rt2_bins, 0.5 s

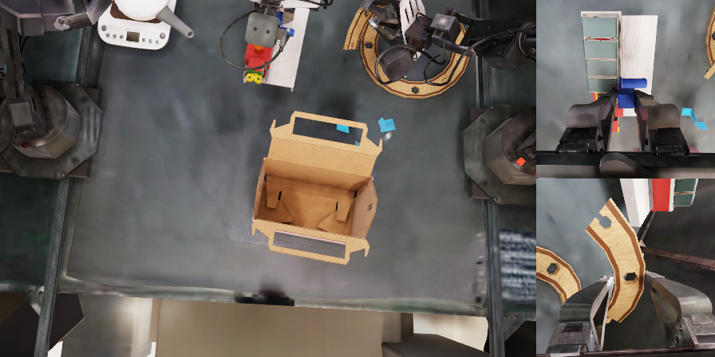R 248 -156 109, 47 72 -51, 28 43 86, 34. L 197 21 158, 1 -3 -100, -15 -99 2, 17. Camera -259 20 928, 20 0 -98, 6 -100 1

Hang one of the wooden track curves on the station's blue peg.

0 101 158 137 172 100 173 255 128 128 128 128 128 128 255
